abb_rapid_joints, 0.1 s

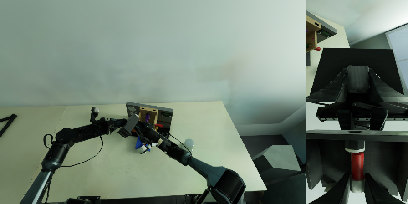R joints 41 87 -48 -21 -58 -74, 288 33 397, 46 80 37, -23 -29 93, 19. L joints -9 71 -68 -70 56 13, 283 80 414, 45 -86 -26, -31 -42 85, 26. Camera -54 -41 936, 66 -3 -75, -3 -100 1
T_ROB_R: MoveAbsJ [41.0,87.2,-48.5,-21.1,-58.4,-74.0], vmax, fine, tool0;
T_ROB_R: g_MoveTo 19.5;
T_ROB_L: MoveAbsJ [-8.7,70.7,-68.1,-69.9,55.7,12.8], vmax, fine, tool0;
T_ROB_L: g_MoveTo 25.7;

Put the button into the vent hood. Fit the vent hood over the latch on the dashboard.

T_ROB_R: MoveAbsJ [40.9,87.0,-48.4,-21.4,-57.5,-74.3], vmax, fine, tool0;
T_ROB_R: g_MoveTo 0.0;
T_ROB_L: g_MoveTo 0.0;
